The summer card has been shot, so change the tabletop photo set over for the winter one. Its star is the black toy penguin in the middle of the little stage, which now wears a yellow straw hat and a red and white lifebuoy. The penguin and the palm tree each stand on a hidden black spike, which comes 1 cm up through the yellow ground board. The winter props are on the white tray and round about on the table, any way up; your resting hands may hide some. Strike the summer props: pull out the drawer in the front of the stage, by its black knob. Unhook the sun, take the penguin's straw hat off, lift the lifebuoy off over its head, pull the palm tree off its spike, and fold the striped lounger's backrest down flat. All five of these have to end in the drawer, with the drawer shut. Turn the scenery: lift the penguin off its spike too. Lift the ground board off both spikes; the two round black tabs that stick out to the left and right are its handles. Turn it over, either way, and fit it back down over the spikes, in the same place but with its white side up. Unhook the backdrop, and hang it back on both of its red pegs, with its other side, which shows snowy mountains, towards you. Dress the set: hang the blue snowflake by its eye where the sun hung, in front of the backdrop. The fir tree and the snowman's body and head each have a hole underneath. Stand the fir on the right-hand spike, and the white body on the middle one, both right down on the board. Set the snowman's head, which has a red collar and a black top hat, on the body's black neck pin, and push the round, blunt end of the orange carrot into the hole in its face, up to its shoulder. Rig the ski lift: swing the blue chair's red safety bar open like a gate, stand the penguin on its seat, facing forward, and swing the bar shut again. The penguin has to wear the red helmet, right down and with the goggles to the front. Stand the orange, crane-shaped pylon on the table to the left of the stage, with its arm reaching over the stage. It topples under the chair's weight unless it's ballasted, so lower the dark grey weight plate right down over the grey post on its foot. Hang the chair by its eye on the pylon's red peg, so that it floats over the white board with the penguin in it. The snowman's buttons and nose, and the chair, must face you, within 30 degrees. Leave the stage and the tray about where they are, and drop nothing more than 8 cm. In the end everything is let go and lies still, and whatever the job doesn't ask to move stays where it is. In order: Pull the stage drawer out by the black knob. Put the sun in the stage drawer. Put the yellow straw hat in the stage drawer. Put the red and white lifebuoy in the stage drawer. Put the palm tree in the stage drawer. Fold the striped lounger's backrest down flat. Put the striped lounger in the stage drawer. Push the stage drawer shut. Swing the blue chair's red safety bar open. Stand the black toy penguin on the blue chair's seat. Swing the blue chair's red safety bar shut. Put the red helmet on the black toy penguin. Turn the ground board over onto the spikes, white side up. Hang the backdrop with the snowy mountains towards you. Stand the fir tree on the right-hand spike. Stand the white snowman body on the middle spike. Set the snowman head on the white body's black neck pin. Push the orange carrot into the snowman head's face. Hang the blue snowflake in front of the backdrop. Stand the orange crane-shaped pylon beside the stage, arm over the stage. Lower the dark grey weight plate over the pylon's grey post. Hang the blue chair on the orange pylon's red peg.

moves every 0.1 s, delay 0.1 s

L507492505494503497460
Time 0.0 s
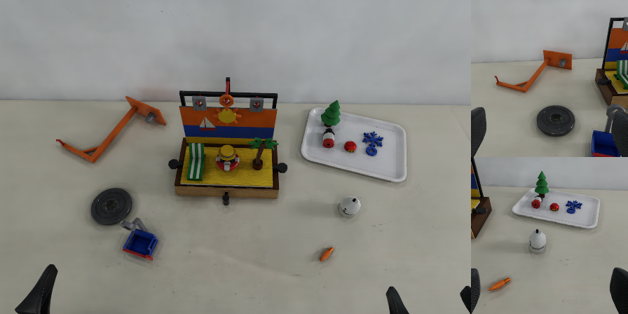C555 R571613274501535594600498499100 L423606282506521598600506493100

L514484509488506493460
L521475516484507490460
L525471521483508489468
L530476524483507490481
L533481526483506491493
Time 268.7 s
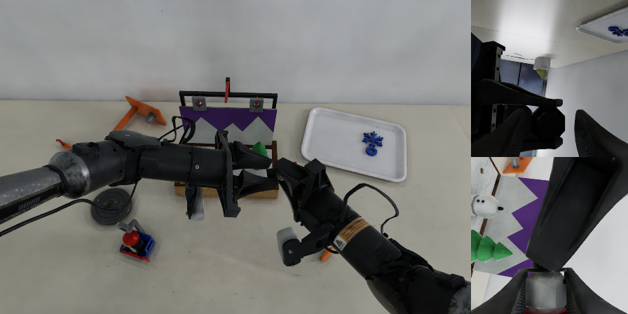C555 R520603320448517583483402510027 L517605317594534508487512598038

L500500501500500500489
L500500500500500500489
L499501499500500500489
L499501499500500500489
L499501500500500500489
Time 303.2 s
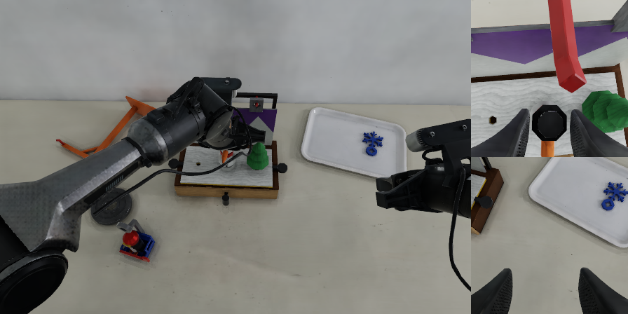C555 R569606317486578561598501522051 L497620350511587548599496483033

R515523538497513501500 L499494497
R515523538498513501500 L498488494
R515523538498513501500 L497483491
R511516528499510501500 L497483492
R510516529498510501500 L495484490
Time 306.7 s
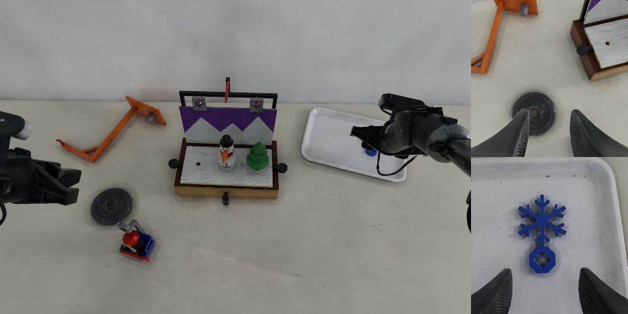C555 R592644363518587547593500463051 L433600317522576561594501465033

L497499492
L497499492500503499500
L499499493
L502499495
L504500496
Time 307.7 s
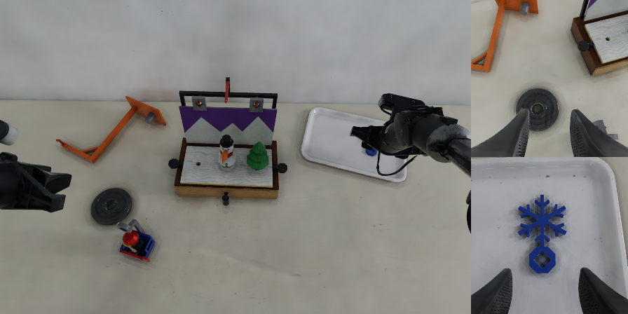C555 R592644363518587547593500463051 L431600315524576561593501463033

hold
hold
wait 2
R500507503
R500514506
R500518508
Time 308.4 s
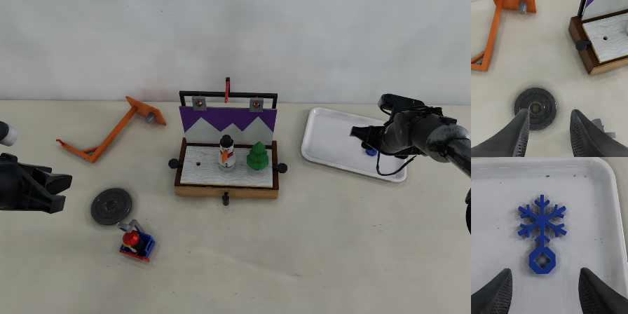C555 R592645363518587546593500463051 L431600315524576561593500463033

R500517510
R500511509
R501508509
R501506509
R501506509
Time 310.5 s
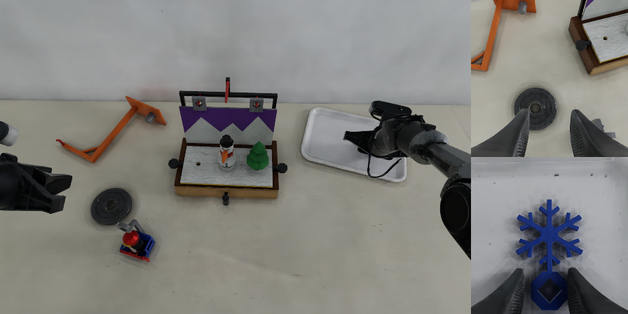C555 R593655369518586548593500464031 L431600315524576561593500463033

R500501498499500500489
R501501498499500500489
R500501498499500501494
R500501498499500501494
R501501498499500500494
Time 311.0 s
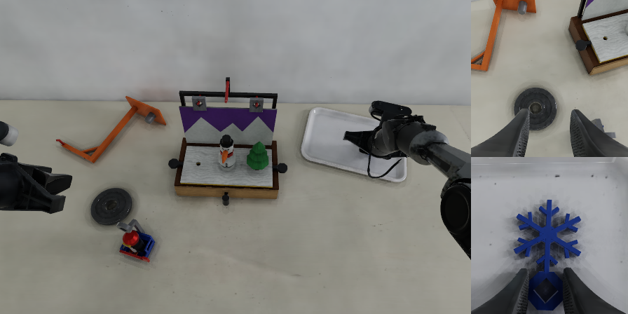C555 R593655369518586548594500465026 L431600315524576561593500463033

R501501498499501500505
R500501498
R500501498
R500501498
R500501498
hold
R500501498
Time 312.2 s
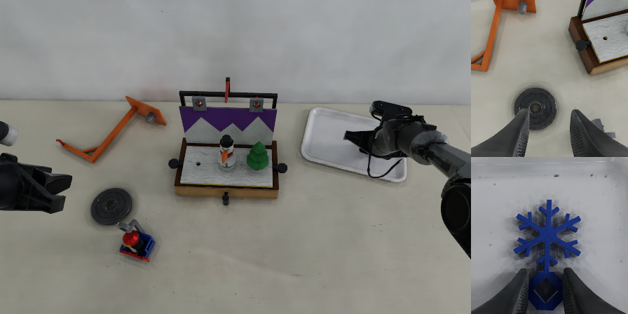C555 R593655369518586548593501464026 L431600315524576561593500463033

R496476500500497498500
R492472504502494497500
R493474508504494497500
R494480509504495498500
R496485509504497499500
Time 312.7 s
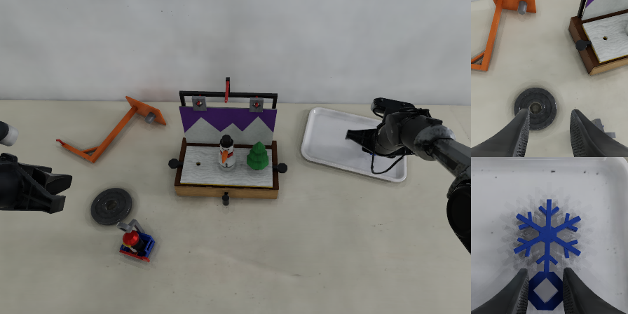C555 R592651366519588544594497466026 L431600315524576561593500463033

R498487509504498500500
R498487510505498500500
R498486510505498500500
R498487510505498500500
R499488509505499500500
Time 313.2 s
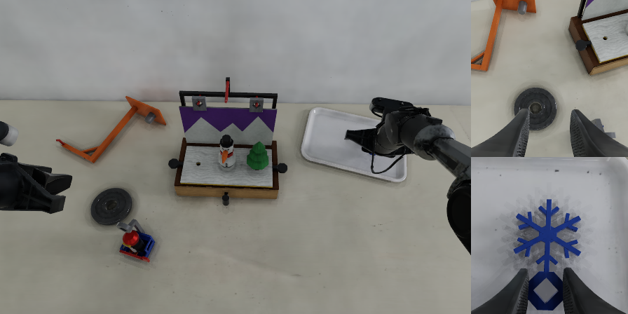C555 R592650367518588544595496468026 L431600315524576561593500463033

R499492507503499500500
R500496504
hold
hold
R500502499
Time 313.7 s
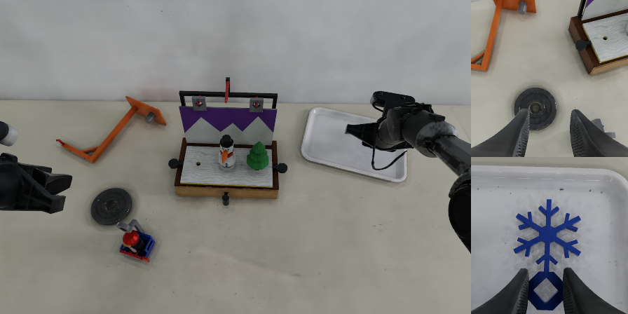C555 R592647369518586547595497469026 L431600315524576561593500463033

R500502499
R500502499
R500502499
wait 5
R492498499499494496500
R485495499498487492500
R479493498497482488500
R477491496496479486500
R478490494496479485500
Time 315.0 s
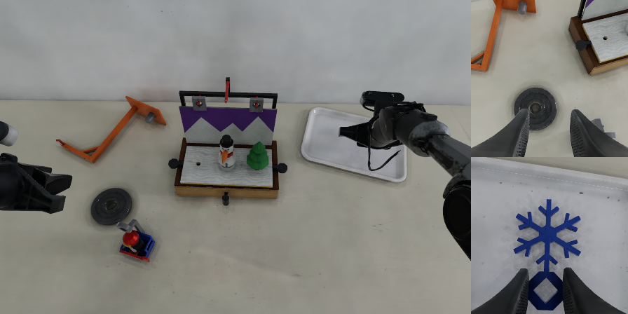C555 R588647370518586548597492479026 L431600315524576561593500463033

R480491492496479485500
R481491490495480485500
R482491490495480485500
R482490489495480485500
R483490488495479485500
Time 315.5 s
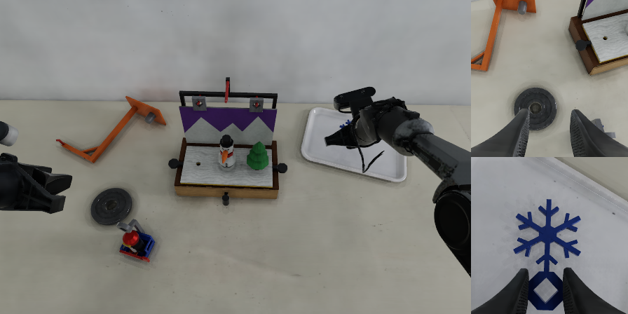C555 R578643368519585549596474508026 L431600315524576560593500463033

R484490486495480485500
R485490485495480485500
R485490484496480485500
R486489484496480484500
R487489483495480484500
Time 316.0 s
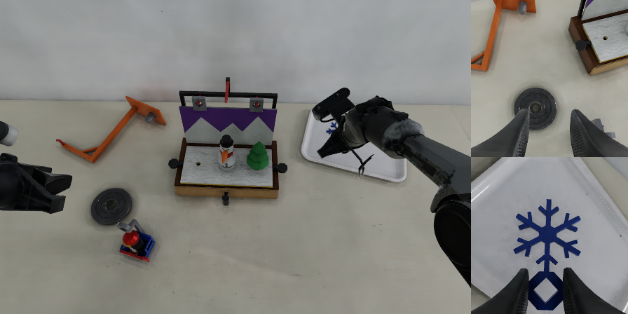C555 R569638364521585549581457540026 L431600315524576560593500463033

R487488482495480484500
R488488481495480484500
R488488480496480484500
R489488479496480484500
R490488479496480484500
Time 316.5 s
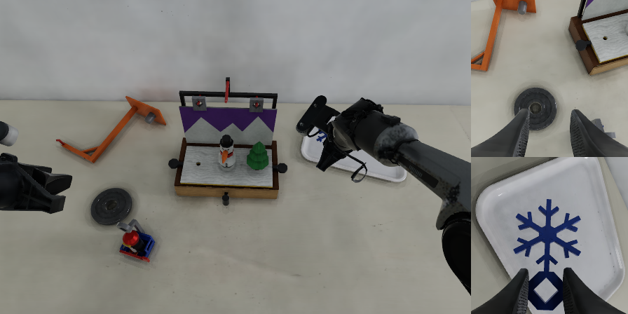C555 R562633358523583551556446563026 L431600315524576560593500463033

R490487478496480484500
R491487478496481484500
R491486478496481484500
R491486478497481484500
R491486478497480484500
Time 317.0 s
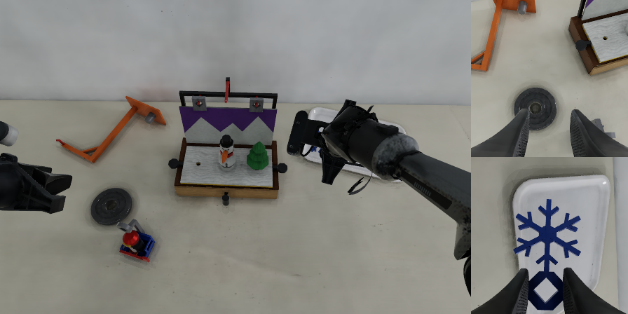C555 R556627351524581553525442578026 L431600315524576560593500463033

R491486478497480484500
R491485479498480484500
R491485479498480483500
R490485480499481483500
R489485481499481484500
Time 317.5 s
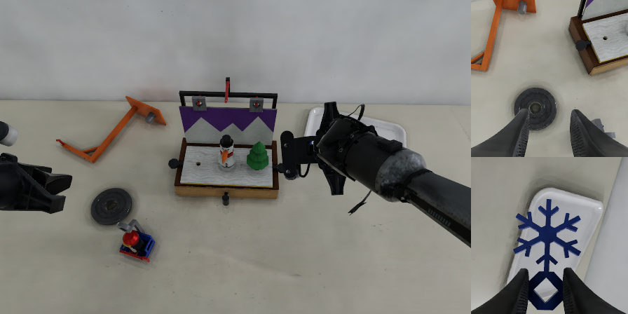C555 R550620343524578558490443582026 L431600315524576560593500463033

R489485482499481484500
R488485483500480484500
R487485484500480483500
R485486485501480483500
R484486487501481484500
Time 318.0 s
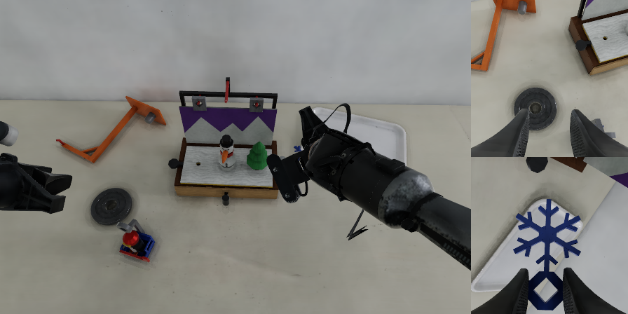C555 R542613337521574564456449574026 L431600315524576560593500463033

R483486488502481484500
R481486490502481483500
R480487492502481483500
R478487495503481483500
R476485498504482483500
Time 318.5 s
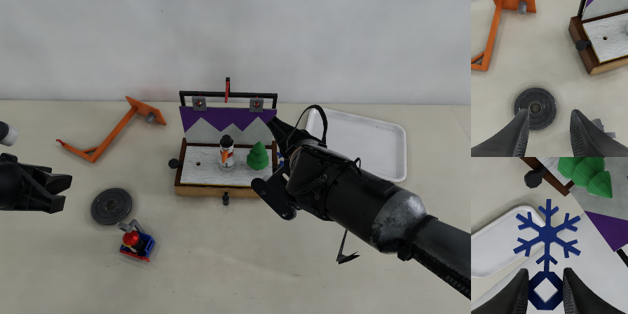C555 R533609334516570570430458558026 L431600315524576560593500463033

R472484503505482483500
R469485506506482483500
R467489510506483482500
R465491512506483482500
R464491516506485482500
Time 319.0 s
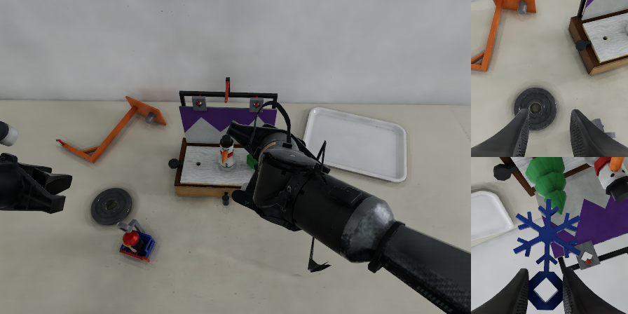C555 R518602336509562578409474531026 L431600315524576560593500463033

R466492517506487484500
R472494516506490486500
R478496514505492488500
R482496513505494490500
R486497511504496492500
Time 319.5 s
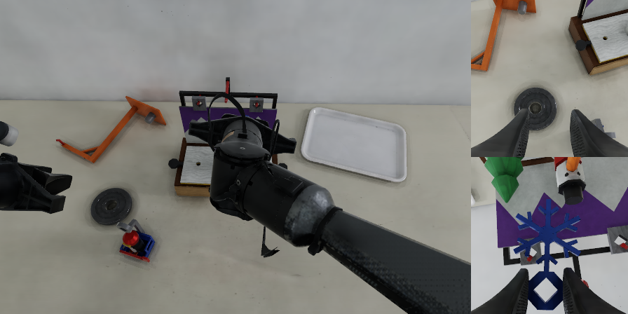C555 R505599342505555584401489513026 L431600315524576560593500463033

R489498509504497493500
R492498508503498494500
R493499507503498495500
R494499506502498495500
R494499506502498495500
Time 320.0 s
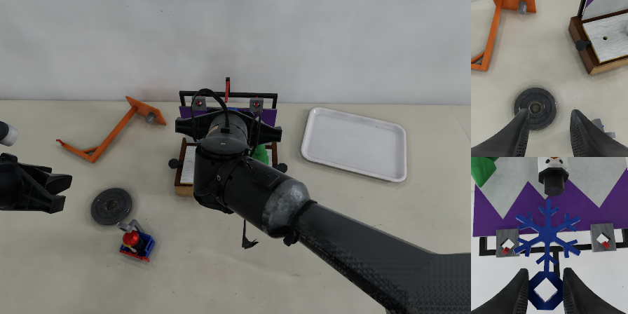C555 R500598346504551586400495508026 L431600315524576560593500463033

R494499506502498495500
R495499505502499496500
R498500503502500497500
hold
R502501501
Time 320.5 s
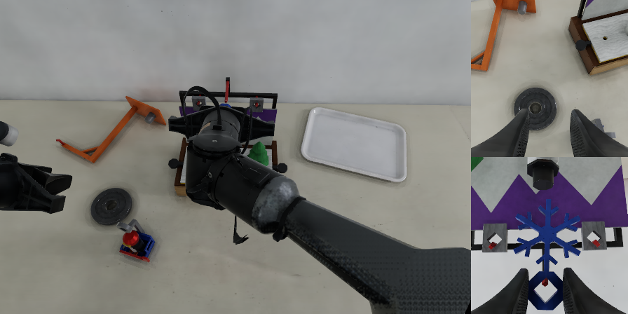C555 R497598347503550587400498505026 L431600315524576560593500463033

R502501501
R502502501
R502502501
hold
hold
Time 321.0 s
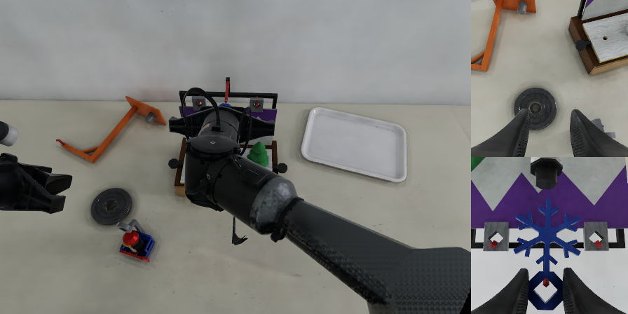C555 R497598348504549587400500505026 L431600315524576560593500463033

hold
hold
R500501501498499498500
R500501503496499497500
R500501505496499497500
R500501506497499498500
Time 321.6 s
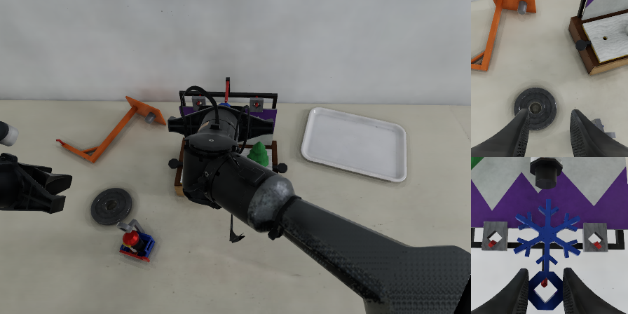C555 R497598348504550586400501504026 L431600315524576560593500463033

R501501508
R503501510
R504500508
R504500505
R503500503
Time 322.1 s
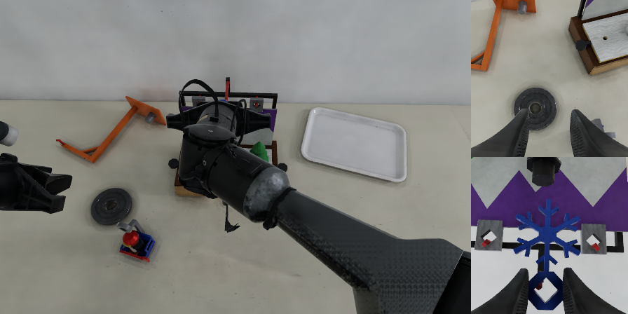C555 R496598350504551586400503503026 L431600315524576560593500463033

R503500502
R503500502
R503500502
R502500502
hold
hold
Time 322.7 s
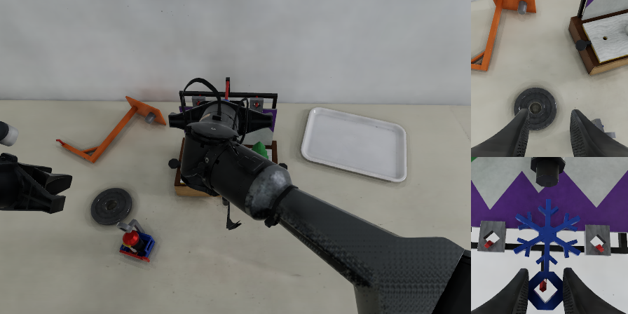C555 R497598350505552585400503504026 L431600315524576560593500463033

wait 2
R501499502
R502499504
R502500507
R501501508
R499502506
R499502506
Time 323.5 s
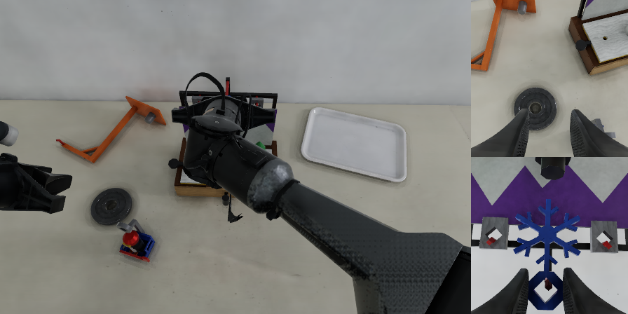C555 R498598353506552585400503505026 L431600315524576560593500463033

R498502507
R498502507
R499502507
R498502508
R498502506
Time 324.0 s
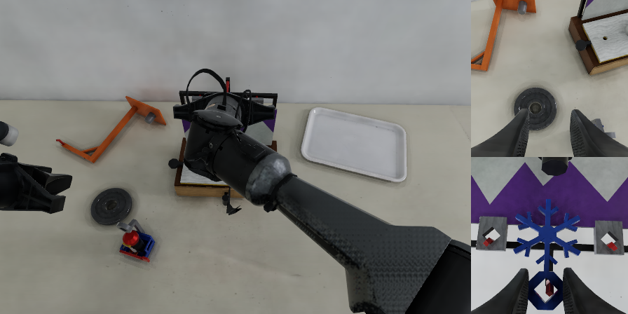C555 R498599355506552585400503505026 L431600315524576560593500463033

R497504504
R497506503
R497505502
R497503502
R498501501
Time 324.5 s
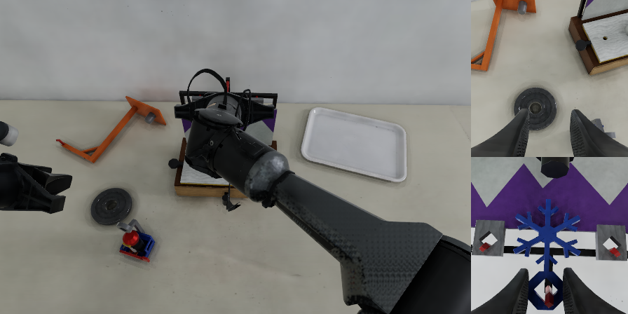C555 R498600357506553585400504505026 L431600315524576560593500463033

R498501501
R498501501
R498501501
hold
hold
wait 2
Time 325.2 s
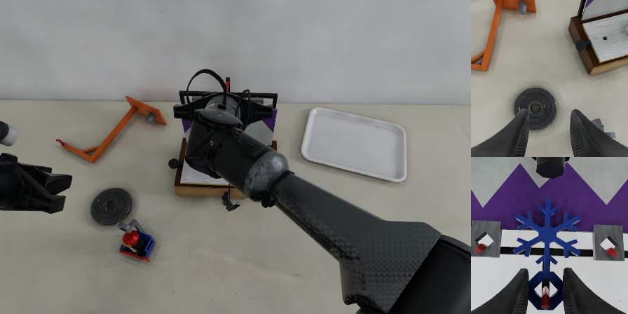C555 R498600357505552585400503504026 L431600315524576560593500463033

hold
hold
R500501500500500500518 L496508510500500500508
R500501500500500500518 L492516519501501499508
R500501499500500500510 L488523529502501499505
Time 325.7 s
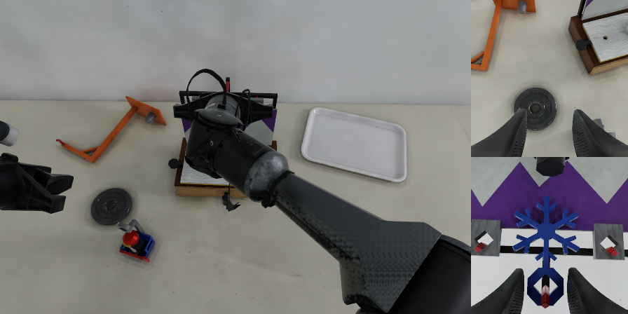C555 R498600357505552585400503504038 L431601315525576560593500462038

L486526534503501499500
L487524531503501500500
R500496493 L487524531503501500500
R499492486 L486524533503502500500
R499488482 L485523535504502500500
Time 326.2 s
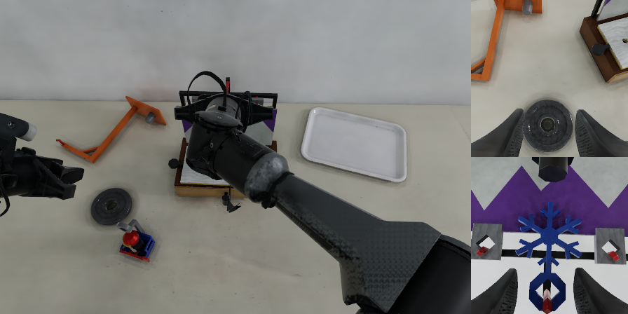C555 R498601357505552585400503504043 L427611325528575560592499460041

R501483479500501502500 L484522537505501500500
R504481478500502503500 L484522537505501500500
R507482478500503503500 L484522536504501500500
R515485479501507506500 L484523536504501500500
R522487479501509509500 L484524536504502500500
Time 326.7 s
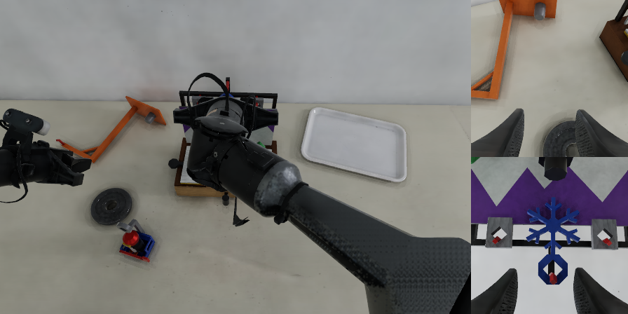C555 R499596350505553585400501505043 L422623340531572562590498457041

R526488481502510510500 L485523535504502500500
R529488482502511511500 L485523535504502500500
R531488482502512512500 L485524535503502500500
R531488483502512512500 L486523533503502500500
R533489482502513513500 L488524533503502499500
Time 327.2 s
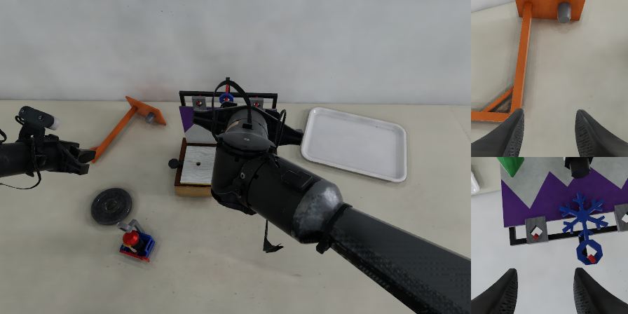C555 R509593342509552585403486518043 L416634354532570564590500455041

R537490482502514513500 L489524533503503498500
R534491484502513512500 L492520529503503498500
R536493484502514512500 L497519526503503498500
R539494482503515514500 L501518526502502498500
R533495485502513511500 L503513520502502498500
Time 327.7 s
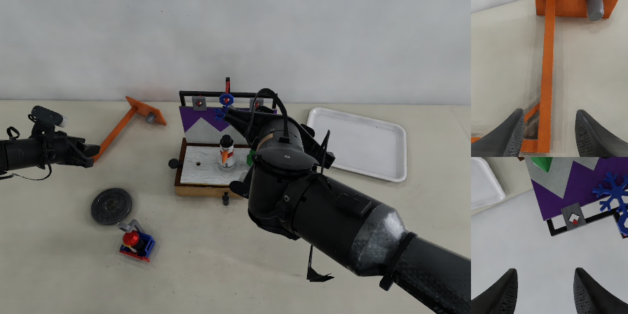C555 R521591335514552584411469533043 L411644366533568565589501454041

R535496484502513512500 L503507512
R538498482502514513500 L504501506
R533498485502512511500 L505498504
R533500484502513512500 L505498504
R535502483503513513500 L505498503
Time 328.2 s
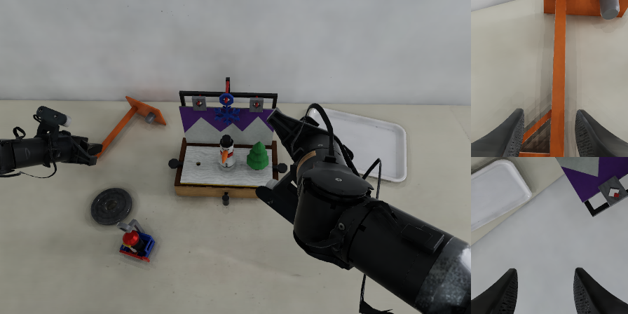C555 R535591328520553583424455547043 L411648369533568566589500454041

R531502485502512511500 L505498503
R532504485502512512500 L505498502
R534505483503513513500 L504499502
R529505484502511512500 L503500501
R529507484502511513500 L502500500
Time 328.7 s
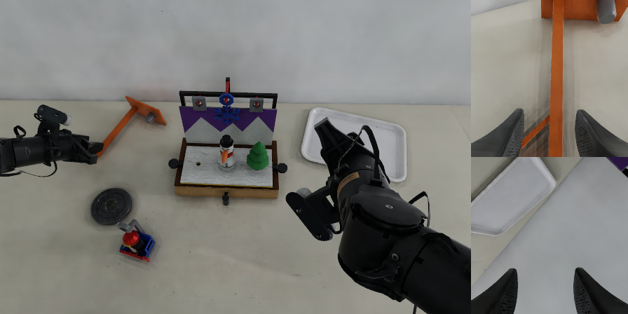C555 R548594321526554580441443558043 L411647370535567566588500453041

R528507485503511512500
R528508485502511512500
R518504490502507509500
R514502492502506507500
R513503493502505507500
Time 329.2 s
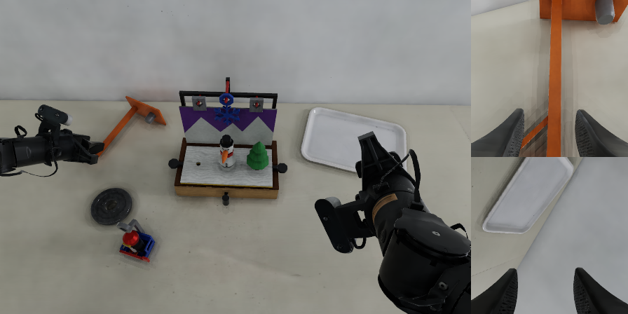C555 R559597315530556578457435563043 L412647370535566566588500453041

R514504493501505507500
R512503493501505506500
R510502494501504505500
R508502494501504505500
R508501495501504504500
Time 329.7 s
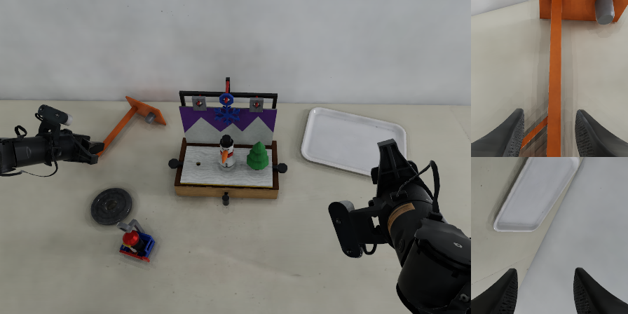C555 R563599313530556577465432564043 L412647370535566566588500453041

R508502495501504504500
R508502495501503505500
R505501496501502504500
R502499498501501503500
R501498498
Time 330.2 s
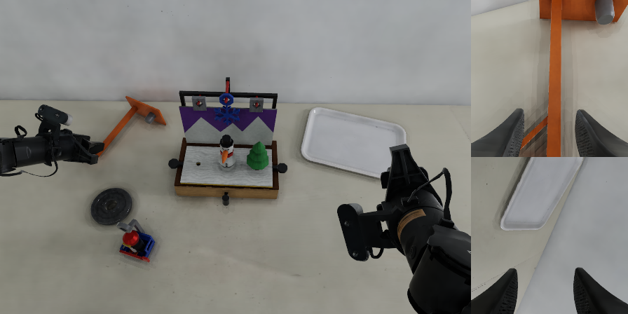C555 R566600311531557576470430565043 L412647370535566566588500453041

R501498498
R501498498
hold
hold
hold
